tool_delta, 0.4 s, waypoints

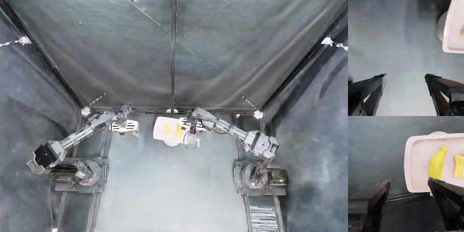R 113 1046 436, -2 100 1, -98 -2 18, 57. L -218 1050 406, 22 98 -3, 97 -22 -6, 62. Camera 1250, 1 89 45, 100 -2 0

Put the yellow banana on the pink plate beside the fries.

R519414503503501504505 L500500500500500500501
